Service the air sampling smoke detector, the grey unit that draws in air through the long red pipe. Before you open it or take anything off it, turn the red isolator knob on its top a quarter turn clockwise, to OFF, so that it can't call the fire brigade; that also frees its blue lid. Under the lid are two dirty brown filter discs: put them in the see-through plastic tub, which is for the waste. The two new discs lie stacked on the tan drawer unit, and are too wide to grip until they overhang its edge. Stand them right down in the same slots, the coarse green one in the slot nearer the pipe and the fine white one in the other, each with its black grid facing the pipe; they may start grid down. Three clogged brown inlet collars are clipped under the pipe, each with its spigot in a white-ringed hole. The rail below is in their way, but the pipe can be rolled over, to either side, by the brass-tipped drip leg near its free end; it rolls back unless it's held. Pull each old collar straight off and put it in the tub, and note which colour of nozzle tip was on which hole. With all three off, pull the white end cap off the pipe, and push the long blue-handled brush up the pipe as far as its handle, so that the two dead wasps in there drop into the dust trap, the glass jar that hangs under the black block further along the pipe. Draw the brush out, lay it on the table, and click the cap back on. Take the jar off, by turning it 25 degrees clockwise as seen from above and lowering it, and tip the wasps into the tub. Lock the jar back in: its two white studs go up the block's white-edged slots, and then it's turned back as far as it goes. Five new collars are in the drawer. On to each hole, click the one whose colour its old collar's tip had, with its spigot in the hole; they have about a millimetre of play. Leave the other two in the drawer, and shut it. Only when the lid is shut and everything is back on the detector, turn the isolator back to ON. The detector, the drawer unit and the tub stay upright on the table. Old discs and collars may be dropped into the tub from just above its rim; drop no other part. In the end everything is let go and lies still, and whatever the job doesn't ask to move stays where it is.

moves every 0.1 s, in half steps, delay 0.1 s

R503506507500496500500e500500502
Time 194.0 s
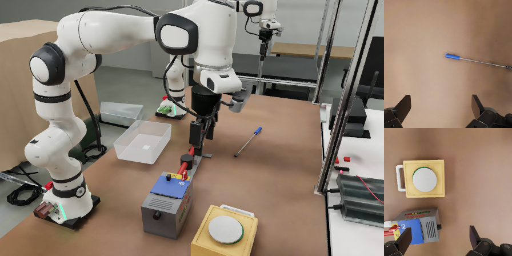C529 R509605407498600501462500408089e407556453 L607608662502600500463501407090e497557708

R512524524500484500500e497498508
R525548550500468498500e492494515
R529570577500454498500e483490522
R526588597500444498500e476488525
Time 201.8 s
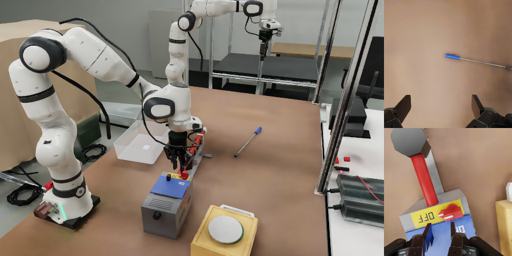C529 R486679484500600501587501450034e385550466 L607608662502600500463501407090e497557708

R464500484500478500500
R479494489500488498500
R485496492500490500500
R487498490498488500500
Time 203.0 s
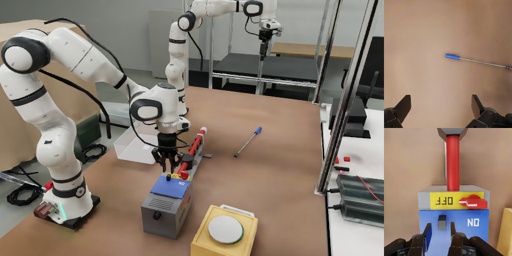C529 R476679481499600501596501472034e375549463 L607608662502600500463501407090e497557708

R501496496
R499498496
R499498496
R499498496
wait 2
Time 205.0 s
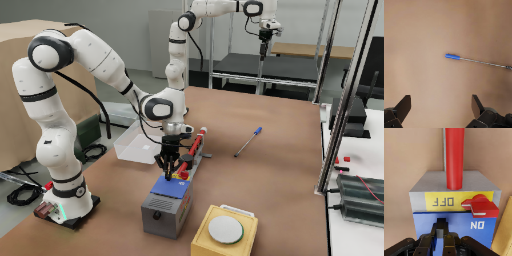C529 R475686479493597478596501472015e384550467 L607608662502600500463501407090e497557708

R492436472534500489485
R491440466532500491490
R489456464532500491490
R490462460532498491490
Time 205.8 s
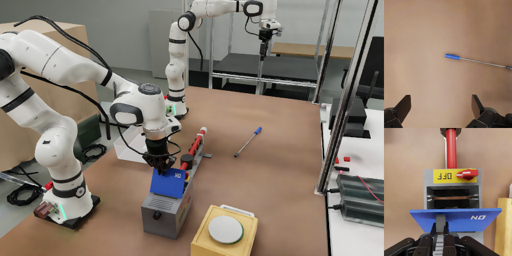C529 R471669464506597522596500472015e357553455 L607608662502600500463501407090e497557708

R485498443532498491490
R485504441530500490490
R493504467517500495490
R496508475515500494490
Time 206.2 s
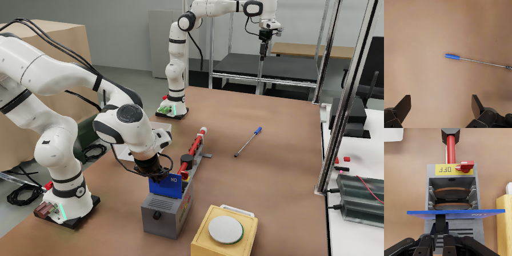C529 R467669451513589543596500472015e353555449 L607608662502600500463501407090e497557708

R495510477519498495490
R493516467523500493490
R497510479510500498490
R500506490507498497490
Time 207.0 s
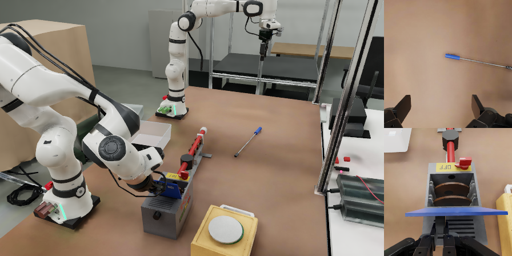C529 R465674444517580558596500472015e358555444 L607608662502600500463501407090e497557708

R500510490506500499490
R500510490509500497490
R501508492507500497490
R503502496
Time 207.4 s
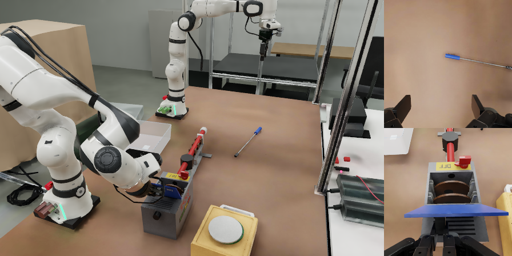C529 R464675442518577561596500472015e360554443 L607608662502600500463501407090e497557708

hold
hold
hold
R502498500500498500517
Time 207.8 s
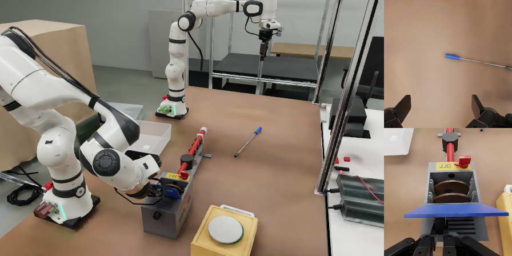C529 R464676442518576562596500472015e360554443 L607608662502600500463501407090e497557708

R502498500500498500517
R500468490500500500517
R493440483502500500509
R492432485495514503488
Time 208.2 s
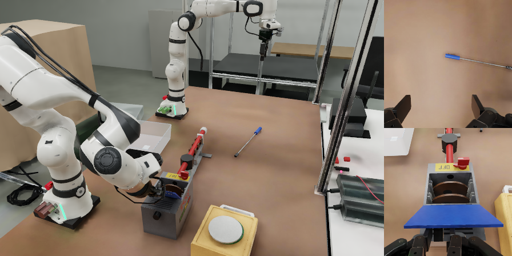C529 R465670440518576562596500472032e357555445 L607608662502600500463501407090e497557708

R495450495489530506488
R498474510483534507491
R500478512483534507500
R503486517484534510500
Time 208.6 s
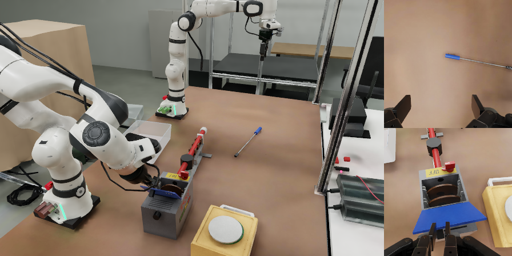C529 R466661440527583549587501450020e345558451 L607608662502600500463501407090e497557708

R506494525486534512500
R510506530488534512500
R514508530488534512500
R513512534488534512500
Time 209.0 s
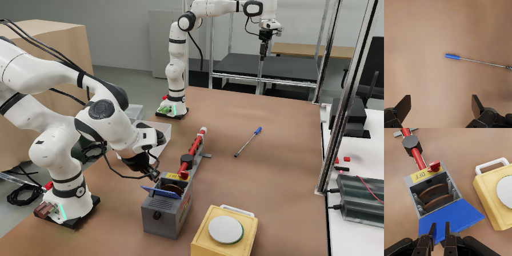C529 R468660446530589534571503430020e341558459 L607608662502600500463501407090e497557708

R513512534488534512500
R511514534488534512500
R514516530490534513500
R514520530490534513500
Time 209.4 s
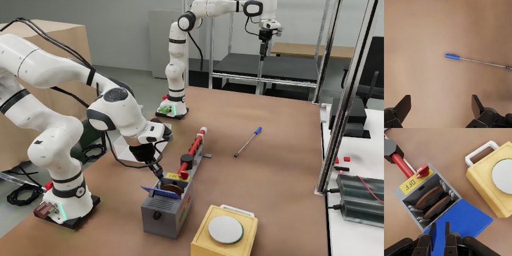C529 R471662453529593522553503415020e344557465 L607608662502600500463501407090e497557708

R515522531492534515500
R515522531494534515500
R516522527494534515500
R514526526494534515500
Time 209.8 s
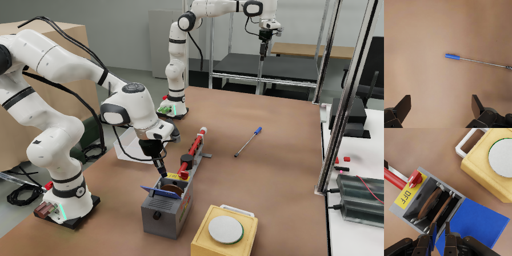C529 R474668461522597510526504404020e353553470 L607608662502600500463501407090e497557708

R514526528496534516500
R516528529498534516500
R516528525498534516500
R512526524496530516500
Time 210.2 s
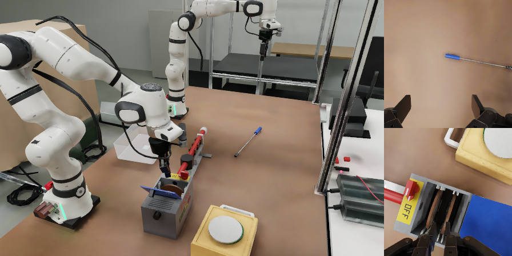C529 R478674468512599504500504400020e365551472 L607608662502600500463501407090e497557708

R511520520496526512500
R508514515496522510500
R503510505499510506500
R504508503499508504500
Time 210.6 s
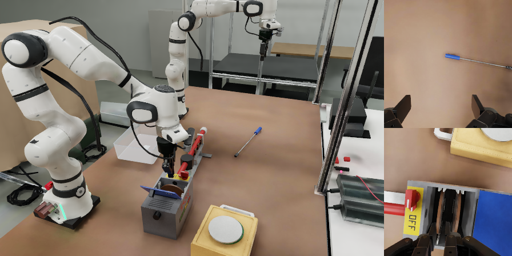C529 R480677472506600502485502401020e374550473 L607608662502600500463501407090e497557708

R504508503499512504500
R503510509497512506500
R503510509497510506500
R503508505499510506500
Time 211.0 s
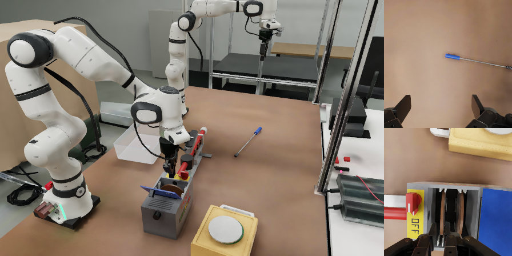C529 R480679474503600501478502402020e377550472 L607608662502600500463501407090e497557708

R503508505499510506500
R504506503497506504500
hold
R497500495
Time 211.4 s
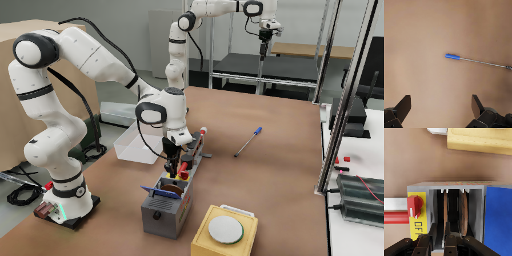C529 R481680475500600501473501404020e381550472 L607608662502600500463501407090e497557708

R497500493
R497500495
hold
hold
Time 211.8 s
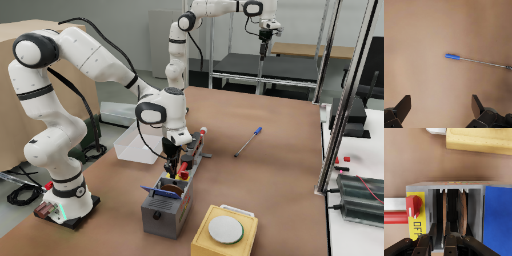C529 R481680475500600500473500404020e381550472 L607608662502600500463501407090e497557708

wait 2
R500520498
R500540498
R502556498
R504554499
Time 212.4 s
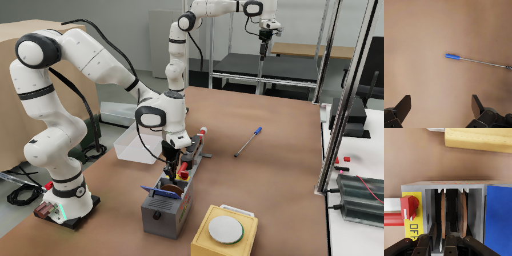C529 R480687475500600500473500404020e385550471 L607608662502600500463501407090e497557708

R504546499
R502544500
R502528500
R502512500
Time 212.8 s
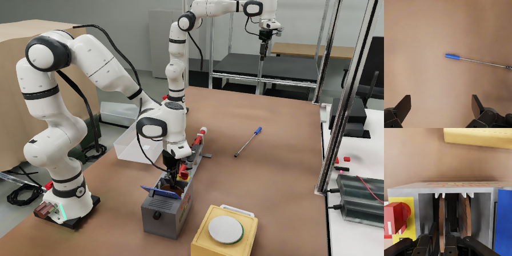C529 R481696474500600500473500404020e391551469 L607608662502600500463501407090e497557708

R502500500500500500480
R502500500500500500480
R500500500500502500483
R500500500500502500493
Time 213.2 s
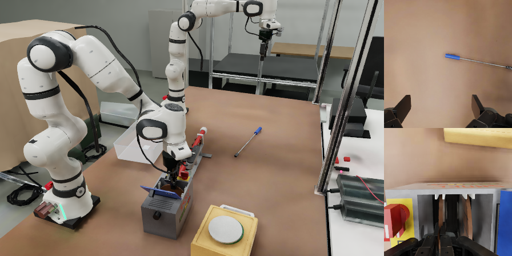C529 R481695474501600500472500404007e391551469 L607608662502600500463501407090e497557708

R500468500500500500493
R500434500500500500493
R500402502
R498400502
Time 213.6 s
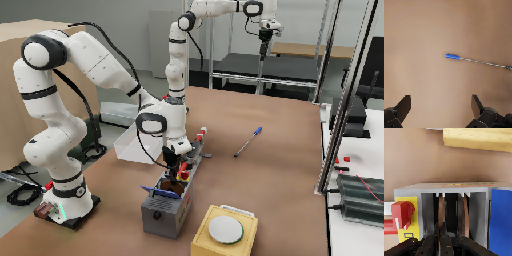C529 R481684474501600499472499404007e384550471 L607608662502600500463501407090e497557708

R498406502
R498406502
R499402504
R499400504
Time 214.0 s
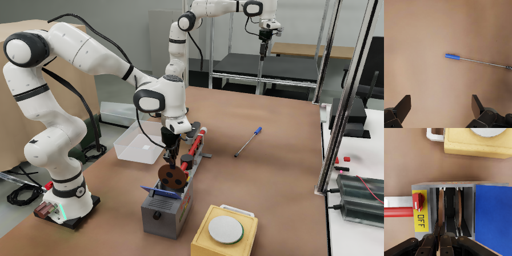C529 R481666474501600499472499404007e373550474 L607608662502600500463501407090e497557708

R499412504
R497420504
R497458504
R499488504
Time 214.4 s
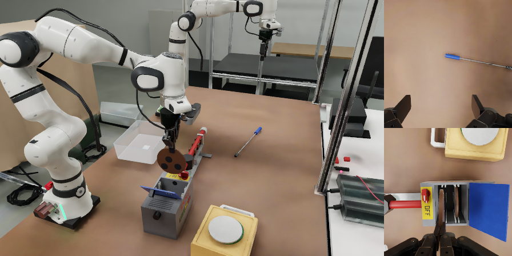C529 R481648474501600499472499404007e366551475 L607608662502600500463501407090e497557708

R500508502
R504502503
R502498502
hold
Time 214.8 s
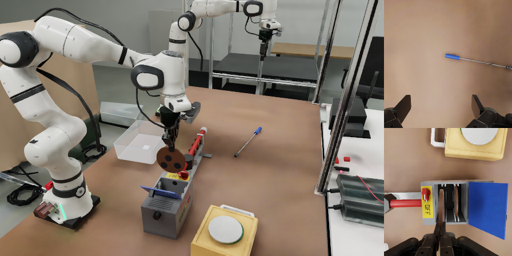C529 R481648474501600500472500404007e366551475 L607608662502600500463501407090e497557708

hold
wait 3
R500504512e500500498
R500510542503498496493e495500493
R495520582505498493493e486500488
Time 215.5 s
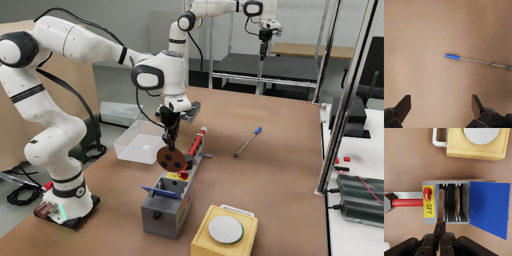C529 R481649478501600501473501404007e365551474 L607608662502600500463501407090e497557708

R487530613508498489493e479502481
R474534632510498487493e473502476
R462534642512500488493e474502470
R448534642512500490493e477502466
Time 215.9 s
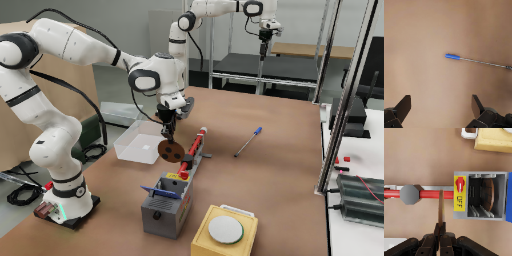C529 R476655506509599508475510404007e362551469 L607608662502600500463501407090e497557708

R437532632513500492493e481502463
R434528615515500492493e483504463
R437522592513502494493e487504466
R449516567509502495493e494502473
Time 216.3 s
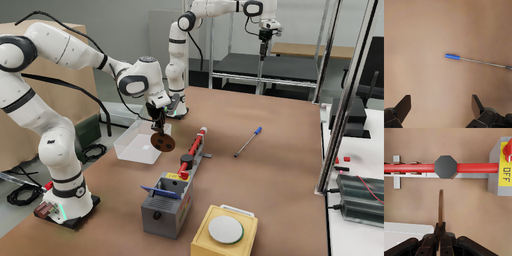C529 R462662531513597518476521405007e359552463 L607608662502600500463501407090e497557708

R470508538e498502484
R493502509e499500494
R503498496
R503498496
